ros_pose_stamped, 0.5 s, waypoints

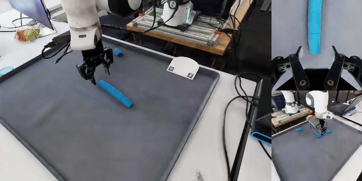R 592 -25 62, 0 1 -100, 99 -12 0, 65. Camera 892 379 474, -54 -44 -72, -57 82 -6
pose: {position: {x: 0.5925, y: -0.0249, z: 0.0616}, orientation: {x: -0.748, y: -0.664, z: -0.003, w: 0.002}}
gripper: {position: 0.0645}

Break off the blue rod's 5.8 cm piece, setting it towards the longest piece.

pose: {position: {x: 0.5838, y: -0.0240, z: 0.0210}, orientation: {x: -0.748, y: -0.664, z: 0.001, w: -0.001}}
gripper: {position: 0.0639}
